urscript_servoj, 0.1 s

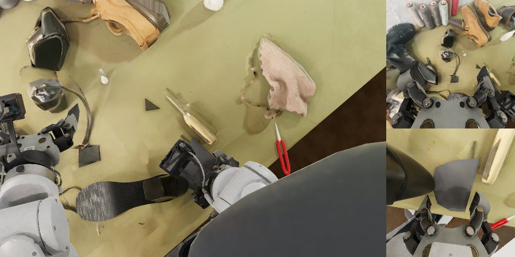R joints -101 -93 57 -108 -105 1 75, 249 -10 5, 27 16 -95, 50 -86 0, 99. L joints 90 -85 -92 -127 77 -6 -64, 451 229 224, 79 -15 -60, -16 -99 3, 121. Camera 196 47 1037, 16 -7 -99, -39 -92 0
servoj([-1.7592, -1.6230, 0.9894, -1.8809, -1.8242, 0.0198, 1.3125]) # right
rq_move(46) # right
servoj([1.5703, -1.4843, -1.6073, -2.2106, 1.3497, -0.1073, -1.1221]) # left
rq_move(0) # left

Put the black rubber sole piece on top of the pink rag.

servoj([-1.7602, -1.6211, 0.9913, -1.8821, -1.8232, 0.0196, 1.3126]) # right
rq_move(80) # right
